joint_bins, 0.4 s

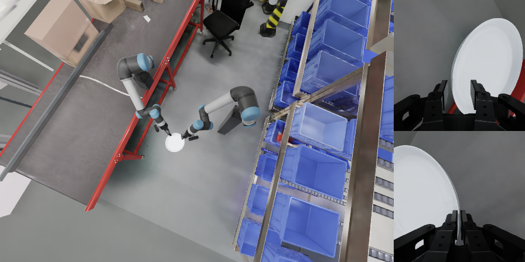R joints -143 -50 94 -170 -80 76, 510 13 241, 35 49 -80, -46 -66 -60, 4. L joints -237 -69 117 -170 -80 -97, 493 166 282, 43 -35 -83, 55 -63 55, 30. Camera 607 346 1514, -18 -7 -98, -38 93 0

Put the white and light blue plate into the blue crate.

128 128 128 128 128 128 0 129 135 126 123 128 129 42
